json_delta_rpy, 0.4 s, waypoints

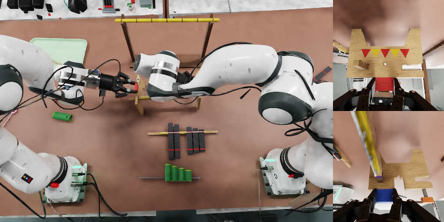R 349 -135 166, -1 -74 -67, 100 -1 0, 36. L 382 176 146, -4 -92 -39, 100 -5 2, 40. Camera -90 16 1039, 36 1 -93, -3 -100 -2

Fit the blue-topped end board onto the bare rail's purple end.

{"right": {"position": {"x": -0.5, "y": 14.8, "z": -2.2}, "rotation": {"roll": -0.2, "pitch": -0.3, "yaw": -0.4}, "grip": 0.00}, "left": {"position": {"x": -0.1, "y": -0.1, "z": 0.0}, "grip": 0.00}}
